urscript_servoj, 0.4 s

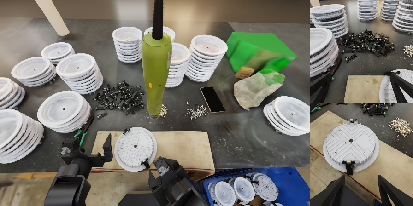R joints -7 0 31 -124 -4 1 83, 349 3 91, 61 40 -69, 56 -83 2, 55. L joints 3 -6 1 120 5 0 -54, 445 225 120, 94 -1 -35, -2 -100 -3, 99. Camera 325 26 534, 53 -3 -85, -2 -100 2
servoj([-0.1208, 0.0018, 0.5478, -2.1593, -0.0686, 0.0213, 1.4416]) # right
rq_move(114) # right
servoj([0.0539, -0.1048, 0.0257, 2.0974, 0.0840, 0.0064, -0.9392]) # left
rq_move(3) # left

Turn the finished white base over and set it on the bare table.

servoj([-0.1217, -0.0255, 0.6327, -2.0930, -0.0308, -0.0447, 1.4239]) # right
servoj([0.0479, -0.1021, 0.0237, 2.0968, 0.0805, 0.0071, -0.9325]) # left
